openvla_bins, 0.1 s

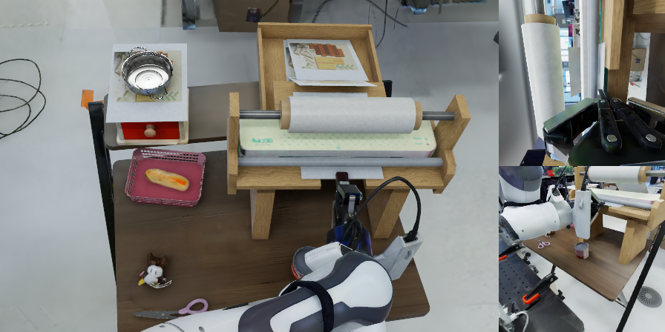R 169 25 1021, 2 -82 58, -6 58 82, 2. Camera 1093, 6 -54 -84

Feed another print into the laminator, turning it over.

128 128 128 128 128 128 94
